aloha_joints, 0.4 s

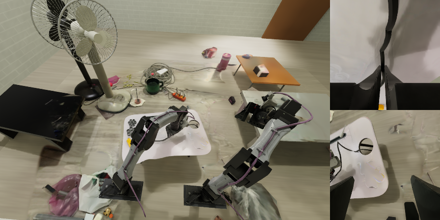R joints -45 94 102 -62 -43 -16, 336 -410 548, 78 18 -59, -6 -93 -36, 87. L joints -37 131 108 -65 1 17, 337 -17 289, 2 -4 -100, -81 -58 1, 5. Camera -129 11 1126, 64 2 -77, 7 -100 3
[-0.651, 2.281, 1.880, -1.128, 0.019, 0.300, 0.06, -0.778, 1.644, 1.786, -1.088, -0.748, -0.287, 1.00]

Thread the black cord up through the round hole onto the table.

[-0.639, 2.295, 1.843, -1.136, 0.000, 0.303, 0.00, -0.778, 1.644, 1.786, -1.088, -0.748, -0.287, 1.00]
